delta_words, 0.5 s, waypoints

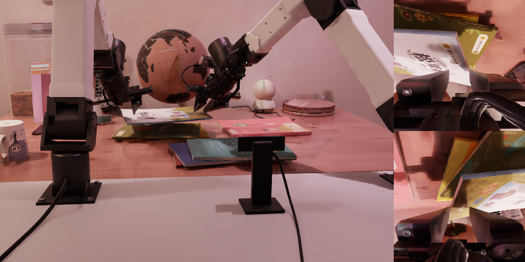R 11 228 1202, -46 69 56, -86 -21 -46, 30. L -188 228 1147, 10 69 72, -98 20 -5, 30. Camera 296, 0 24 97, 100 0 0

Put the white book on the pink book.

R left 6 up 27 near 8 ccw 6 tipleft 6 close 1 L right 56 up 21 away 11 tipaway 4 cw 6 tipright 5 close 1
